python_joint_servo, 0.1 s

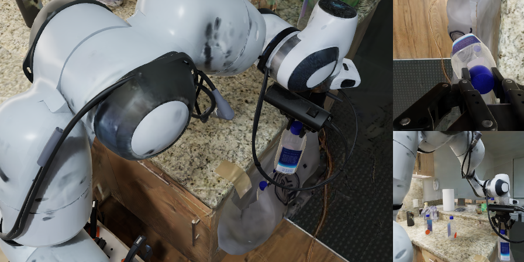R joints -6 15 -6 -116 1 129 -10, 575 -123 115, -3 -3 -100, 1 100 -3, 31. Camera -9 -287 882, 45 37 -81, 64 -77 0
arm.servo_j([-0.096, 0.259, -0.112, -2.018, 0.013, 2.255, -0.177])
arm.gripper.move(0.031)

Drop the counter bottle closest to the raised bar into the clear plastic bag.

arm.servo_j([-0.107, 0.255, -0.100, -2.046, 0.048, 2.294, -0.217])
arm.gripper.move(0.060)
